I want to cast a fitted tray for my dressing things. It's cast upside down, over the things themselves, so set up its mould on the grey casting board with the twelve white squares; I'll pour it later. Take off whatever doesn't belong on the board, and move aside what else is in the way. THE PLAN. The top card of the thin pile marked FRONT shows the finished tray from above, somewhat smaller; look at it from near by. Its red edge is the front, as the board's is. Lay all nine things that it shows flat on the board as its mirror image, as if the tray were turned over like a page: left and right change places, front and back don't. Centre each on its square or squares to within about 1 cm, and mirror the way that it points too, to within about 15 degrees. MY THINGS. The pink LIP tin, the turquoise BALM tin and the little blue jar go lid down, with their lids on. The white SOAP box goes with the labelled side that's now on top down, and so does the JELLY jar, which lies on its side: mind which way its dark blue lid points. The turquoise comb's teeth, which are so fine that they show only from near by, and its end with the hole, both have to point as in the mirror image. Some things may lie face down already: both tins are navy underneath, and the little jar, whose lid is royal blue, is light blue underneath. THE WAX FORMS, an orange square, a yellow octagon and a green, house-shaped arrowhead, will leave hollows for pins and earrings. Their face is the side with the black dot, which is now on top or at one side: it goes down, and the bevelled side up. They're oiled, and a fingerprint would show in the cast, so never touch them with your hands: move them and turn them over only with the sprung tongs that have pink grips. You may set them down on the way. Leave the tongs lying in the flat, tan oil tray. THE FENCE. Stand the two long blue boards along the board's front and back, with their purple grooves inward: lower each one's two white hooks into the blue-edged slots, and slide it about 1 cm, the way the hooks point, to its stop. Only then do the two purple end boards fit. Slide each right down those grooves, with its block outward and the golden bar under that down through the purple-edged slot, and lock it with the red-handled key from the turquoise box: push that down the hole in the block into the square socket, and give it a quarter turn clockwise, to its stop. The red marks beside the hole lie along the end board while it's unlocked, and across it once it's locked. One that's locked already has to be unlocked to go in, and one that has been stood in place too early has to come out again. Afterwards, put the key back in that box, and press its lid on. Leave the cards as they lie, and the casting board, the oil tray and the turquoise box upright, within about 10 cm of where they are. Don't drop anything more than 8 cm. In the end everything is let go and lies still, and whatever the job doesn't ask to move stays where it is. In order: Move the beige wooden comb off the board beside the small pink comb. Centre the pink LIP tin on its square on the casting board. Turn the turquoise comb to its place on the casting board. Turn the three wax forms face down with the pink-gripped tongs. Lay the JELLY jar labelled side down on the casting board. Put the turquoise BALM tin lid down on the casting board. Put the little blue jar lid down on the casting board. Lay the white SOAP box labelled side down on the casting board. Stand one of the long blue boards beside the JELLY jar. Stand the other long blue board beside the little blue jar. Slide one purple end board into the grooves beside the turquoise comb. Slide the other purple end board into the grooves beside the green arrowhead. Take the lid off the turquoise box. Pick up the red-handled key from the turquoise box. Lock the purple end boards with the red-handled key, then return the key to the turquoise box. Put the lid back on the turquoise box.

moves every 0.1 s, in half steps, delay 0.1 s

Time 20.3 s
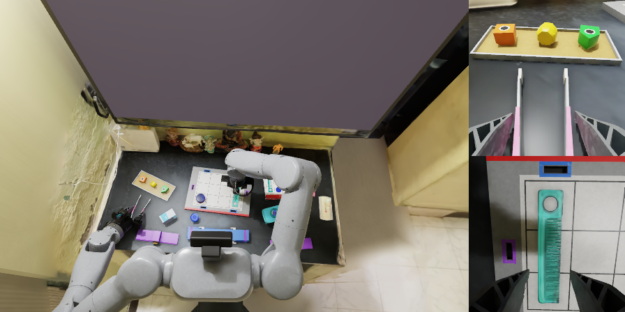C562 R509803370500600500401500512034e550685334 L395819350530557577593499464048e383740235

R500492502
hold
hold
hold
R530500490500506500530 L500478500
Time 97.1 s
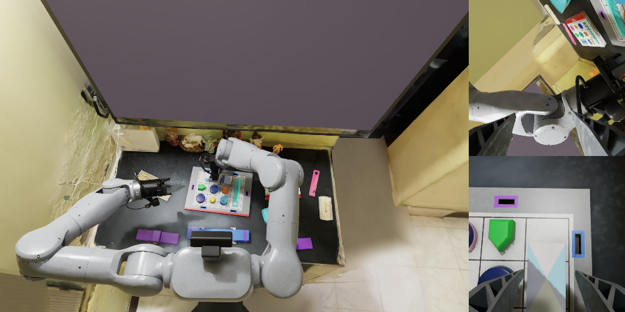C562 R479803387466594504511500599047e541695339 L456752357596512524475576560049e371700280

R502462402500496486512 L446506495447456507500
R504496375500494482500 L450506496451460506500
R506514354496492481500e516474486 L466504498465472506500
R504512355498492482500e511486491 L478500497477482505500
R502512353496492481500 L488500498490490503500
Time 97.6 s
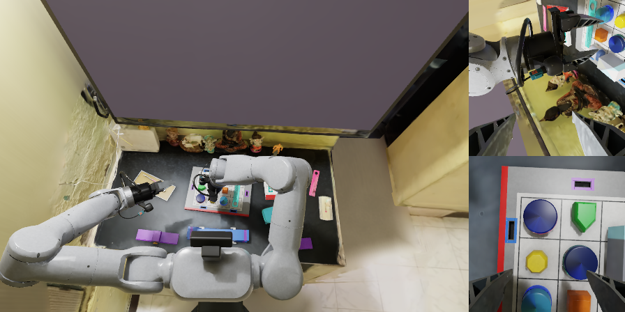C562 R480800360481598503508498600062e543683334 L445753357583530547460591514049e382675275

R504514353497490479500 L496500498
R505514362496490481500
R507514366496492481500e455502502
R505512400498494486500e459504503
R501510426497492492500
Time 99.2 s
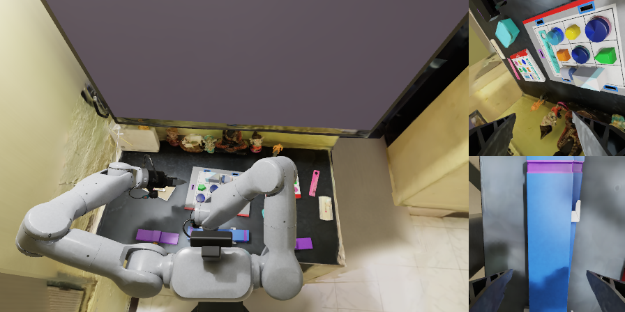C562 R482805320500600500502500600062e532681333 L455767366579559516442564550049e384681295

L557574544521566553500
L557574542521568553500
L557572544521566553500
L557572545521566553500
L557570544522566551500
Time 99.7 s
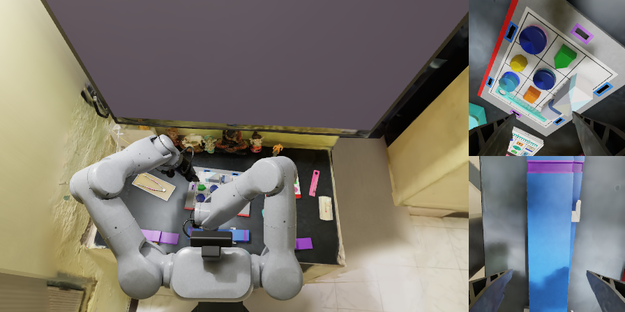C562 R482805320500600500502500600062e532681333 L467785378544590494463524590049e413678325

L555568541522564549500e638534554
L554564539520560547500
L543548528514544534500
L532534518509530523500
L513516512505514511500
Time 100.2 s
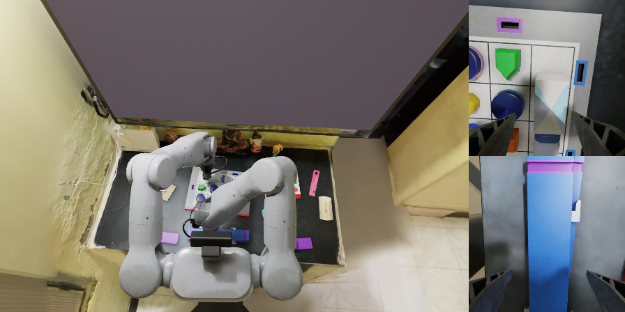C562 R482805320500600500502500600062e532681333 L479800387503600499507501600049e443685336

L504506502
hold
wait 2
L498528502
L498558502
L499556496
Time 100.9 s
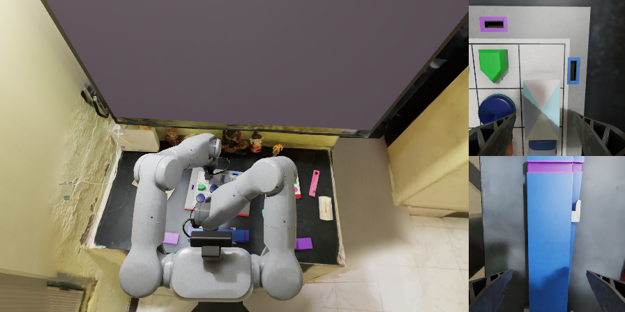C562 R482805320500600500502500600062e532681333 L479805389501600500511500599049e447688337

L501540496
L502518500500500502475
L500506498500500502475
L502500500500500500486
L500500500500500500489
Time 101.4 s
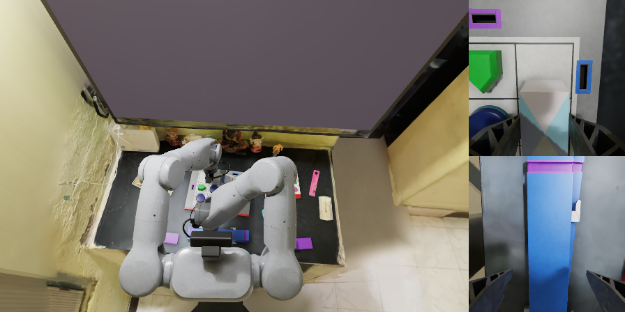C562 R482805320500600500502500600062e532681333 L479811388500600500511500599036e448693339

L500500500500500500489
L502500500500500500489
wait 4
L494496501
L486490502
L482496502
L481504504
L490506501
L496504501
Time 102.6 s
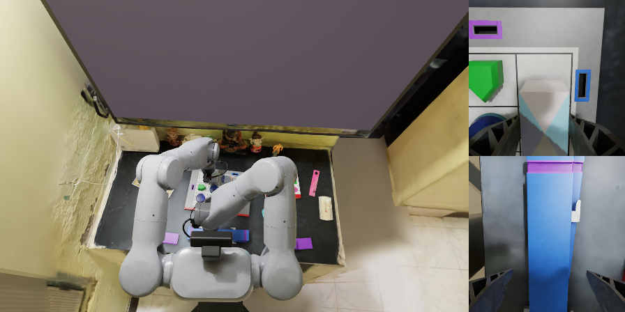C562 R482805320500600500502500600062e532681333 L477811389500600500511500599036e447693339

L498500502
hold
hold
R500518500 L498500500500502500514
R500538498 L498500500500502500507
R502552496 L498476500
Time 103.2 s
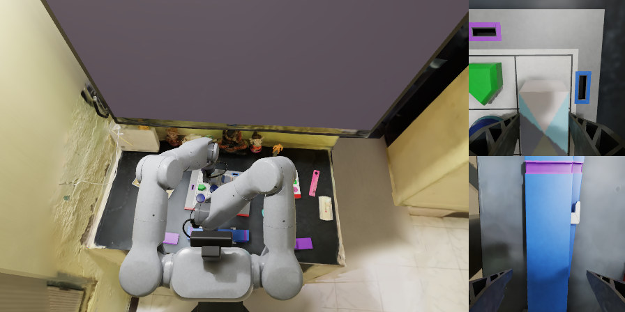C562 R482807320499600500502500600062e531683333 L477811389500600500511500599042e446692339

R502556496 L500452500
R502540496 L500420500501494496500
R502524496 L499404494499486492500
R500510500500500500472 L490392485499462478500
R500504500500500500472 L485392472494442467500
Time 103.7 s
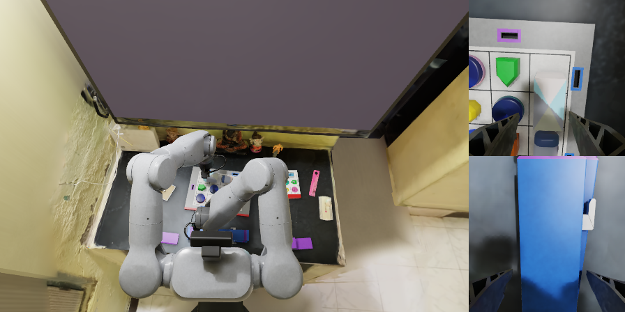C562 R482816319500600500502500600057e528690336 L476795387505600498502502600043e441682333

R500502500500500500484 L476392465493434463500
R500502500500500500489 L478392463493434461500
R500500500500500500489 L480400465493438463500
R500500500500500500489 L482410469494444465500
L485434476495460475500
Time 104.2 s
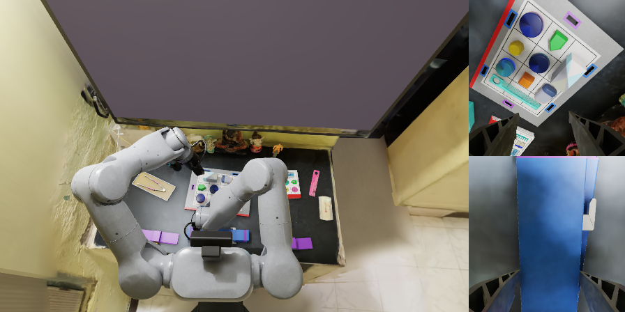C562 R482816319500600500502500600047e527690337 L471769378538593504448517584043e415668318

L488454484498474484500
L495478493499488492500
L497494496
hold
hold
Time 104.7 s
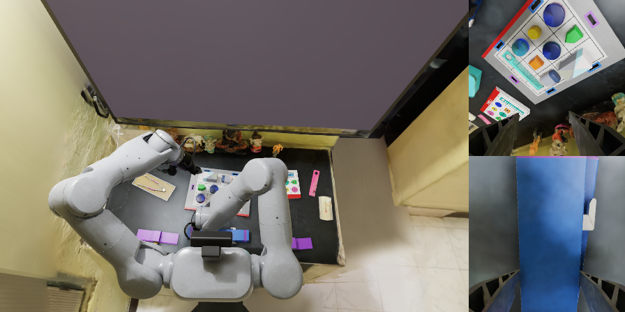C562 R482816319500600500502500600047e529689336 L469761376546588509438525574043e406666309

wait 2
R500472500
R500444500
R505418523498516514490
R514406546494532528490
R525418576490550543490
R533436591489562555490
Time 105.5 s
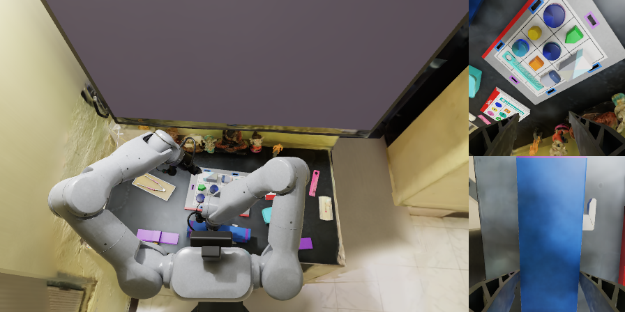C562 R483801324486599496516506599047e546681331 L469761375546588509438525574043e406666309

R541444594487570557490e702544435
R539444594485570557490e678560420
R537444593485570559490 L520496486499490496487
R540444596485570559490 L538494473497478490487
R541446594485568559490 L564492454496468481493
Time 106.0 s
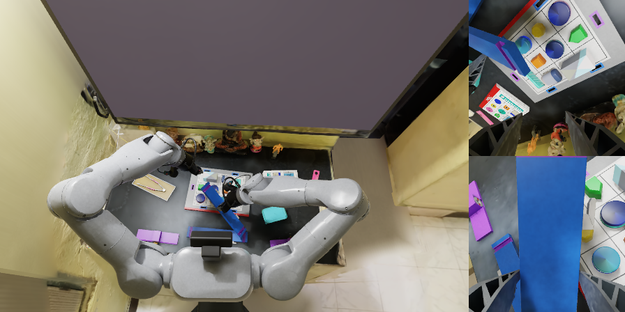C562 R491786347440579507558537573047e587691315 L472761374548587511434527570034e406665308

R542448596487568557490 L580492442495460477500
R543452590487564553490 L583508446494468481500
R540454582486558551490 L582526460496474485500e515506524
R531466560489542537490 L557536479497486492500e515514538
R521478541495528526490 L536536488
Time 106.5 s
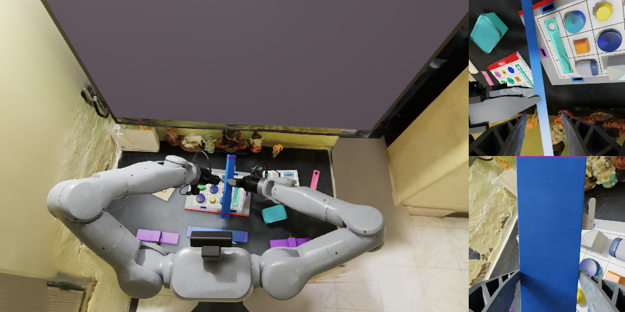C562 R501774370422548539560573531047e602704300 L491762365556579525422541546030e407663307

R508488519498514514490 L514520500
R503496504 L506506501
R500496500
R498496500
R498496500
R498496500
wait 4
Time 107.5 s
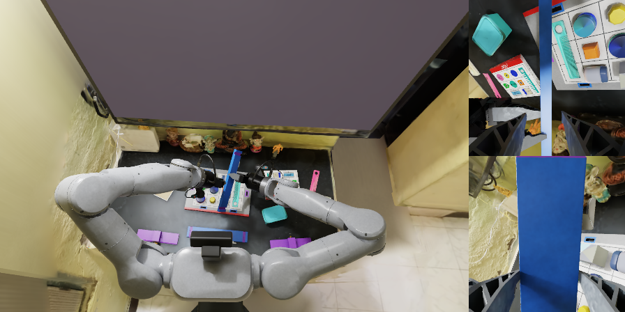C562 R502772373422542546557579524047e603706298 L494766364557578524422542546030e410665311

L513522506
L527544513498502500500
L527548509
L525540509
L516522504500500500469
L506508499500500500469
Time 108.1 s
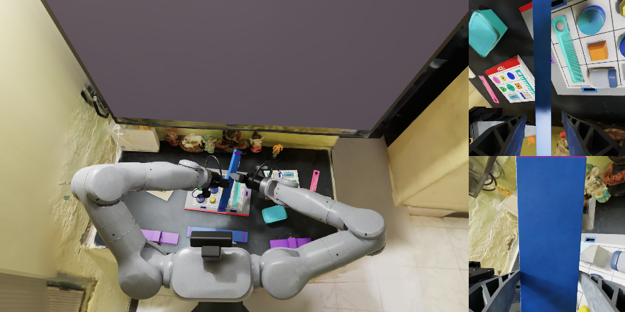C562 R502772373422542546556579524047e603706298 L499774367557579524422543546023e415669319

L502500500500500500484
L500500500500500500488
L500500500500500498488
L500500500500500498488
hold
hold
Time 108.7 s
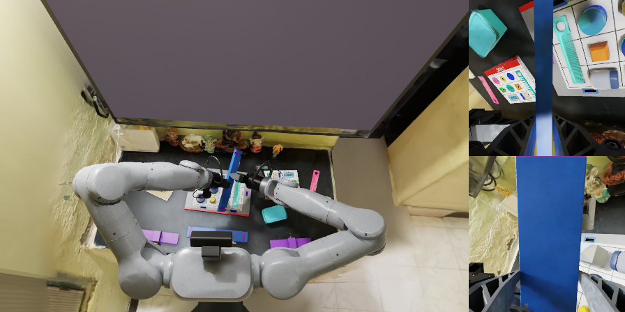C562 R503772373422542546557579524047e603706298 L500775367557578524422543546012e416669320

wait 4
R500500500500500500514
R500500500500500500514
R500500500500500498510
hold
hold
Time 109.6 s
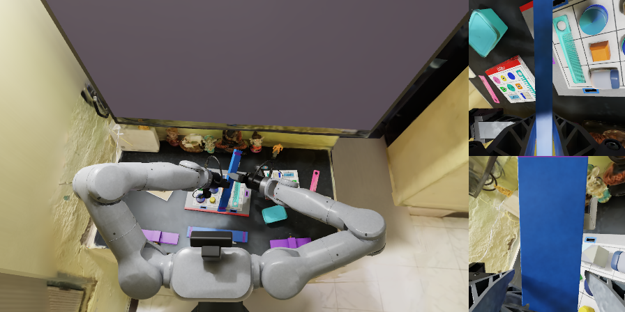C562 R502771373422542546557579525059e604707296 L500775367558578524423543546012e416669320

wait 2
R524488487
R546476474
R572502461503506492510 L489498505501510506490
R581536450508508481510 L480494512502522512490
R571566447509510477506 L479508540507538523490
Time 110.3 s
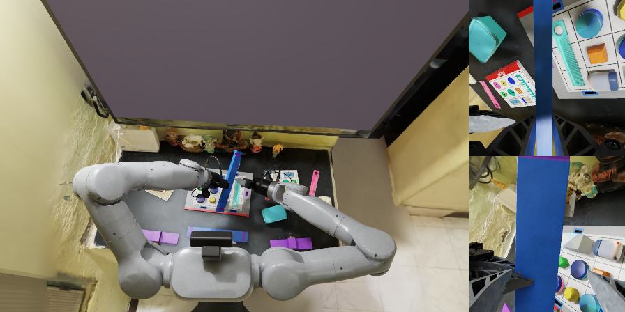C562 R513773366425548546563573526066e608713282 L498775366557580520424541551012e417669320

R561582451509510475500 L479526558510552532490
R541572459504508480500 L480536564510558535490
R526552469502506488500 L480538564510558535490
R512526483 L482540564510558534490e565544546
R505510493 L482540562510558535490e571548543
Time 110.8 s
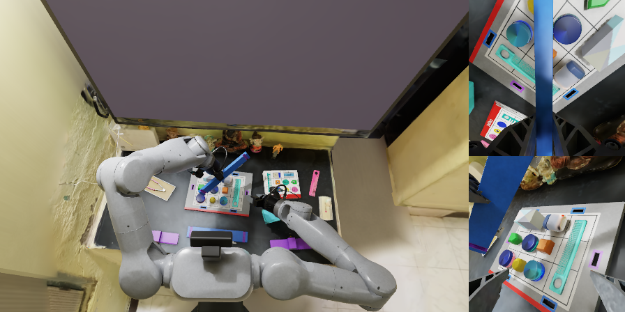C562 R524789356437557553576558528069e608727262 L492782380536593503452516586012e430674328

L486540563508558533490
L486538563508560533490
L485548559510556534490
L487556555510550532490
L492566529504530519490
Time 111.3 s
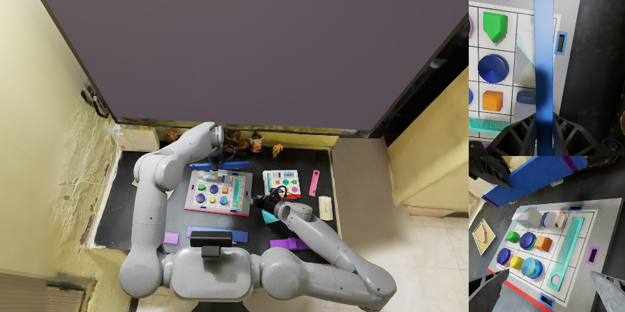C562 R525789356438558553577558527069e608727261 L487792395506600499502501600012e448687336

L498570512501510506490
L498558502
L500546498
L502524500
L502508500
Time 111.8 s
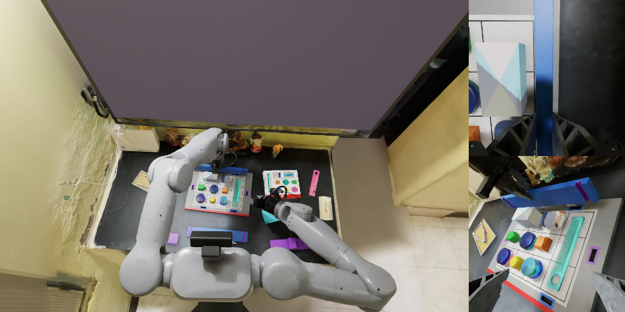C562 R525789356438557553577558527069e608727261 L487806397500600500511500599012e454698339

hold
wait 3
L500504500
L500510500502500502490
L500512500
L500510500
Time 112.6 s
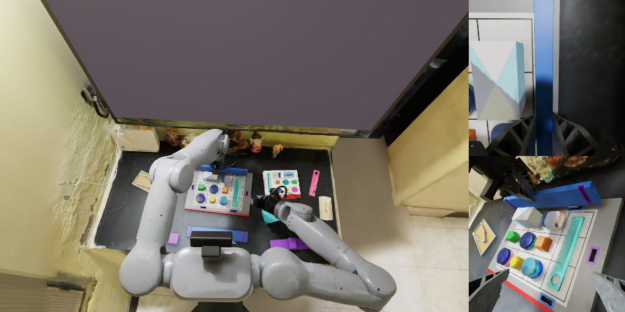C562 R525789356438557553577558527069e608727261 L487808397500600500511500599012e455699340

L500510502
L500510500
L500506500
hold
hold
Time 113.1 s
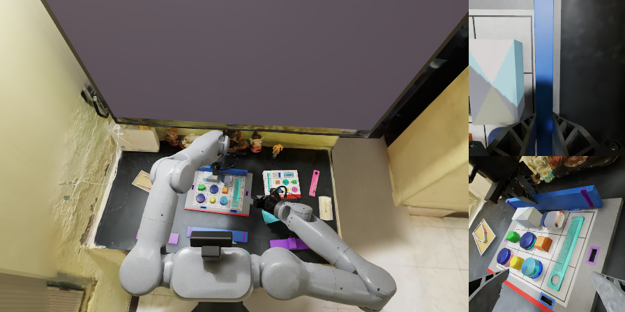C562 R525789356438557553577558527069e608727261 L487810397499600501511499599012e455701340

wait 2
L500504500500500500507
L500506498
L506506499
L512502498
L515500496
L521500497
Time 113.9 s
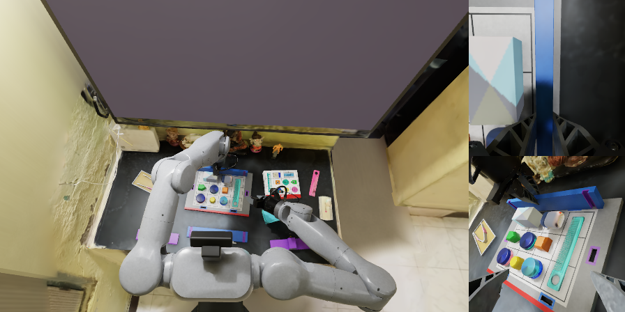C562 R525789356438557553577558527069e608727261 L488810397499600501511499599012e456701340

L519500496
L519500496e496508503
L512500498e494508503
L508502497
L508500497
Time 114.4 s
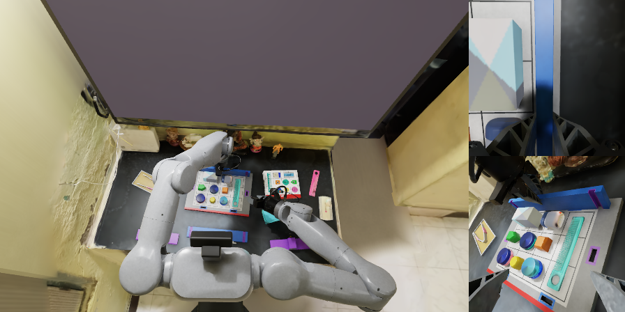C562 R525789356438557553577558527069e608727261 L490810397498600501511499599012e456703340

L508500497
L508500497
L508500497
L508500497
L508500497
L508500497
L508500497
L508500497
L508500497
L508500497
R487506488501486490494 L504500499500500500490
R477514475501474480494 L500500500
R461520459500458466500 L500500500500500500514
R454526448500446456500 L500500500500500500508
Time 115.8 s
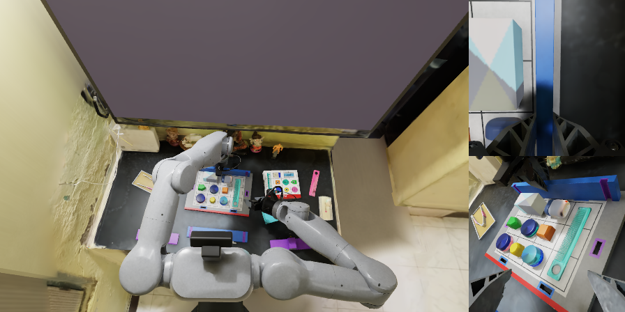C562 R522792352438564545578550537064e608723267 L490810397498600501511499599013e456702340

R445528443500436452500 L498470500500500500505
R445530441503434448500 L498440502
R444532434501432448500 L473418489
R444534430499432447500 L448416467
R444536432501430448500 L418442443
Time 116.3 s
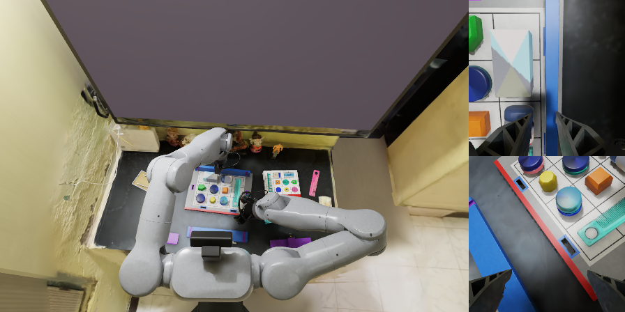C562 R509799337456588515562518576064e599704301 L488799394499600501511500599020e453693338

R442534430501430448500 L404470429
R447532439500436452500 L421488438e429448475
R449530443500440456500e322484600 L443488456e448468479
R461522459500456468500 L473494478
R469516472501468480500 L487496494
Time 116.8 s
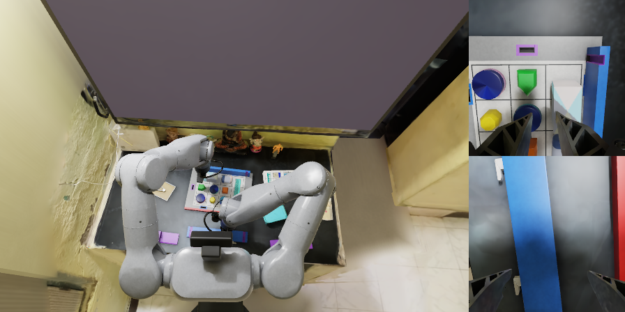C562 R497806322493600500518501598064e564693333 L471793381499600501511499599020e438677332

R485508488501484490500 L494498501
R494504497e469486502 L494498501
Re484486498 L494500501
R501500506 L494500501
hold
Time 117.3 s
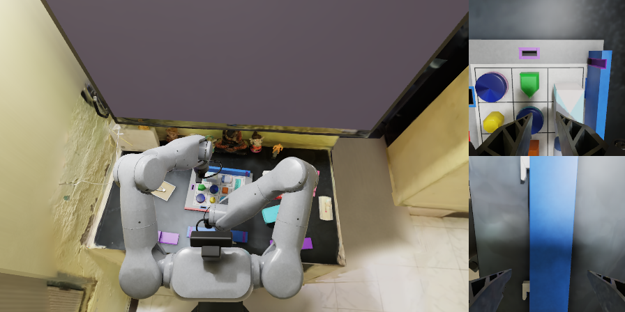C562 R494808319500600500507500600064e551692337 L471793381499600501511499599020e437676331

hold
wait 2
R500520500
R500540500500502500500
R502552496
R501554494e470530514
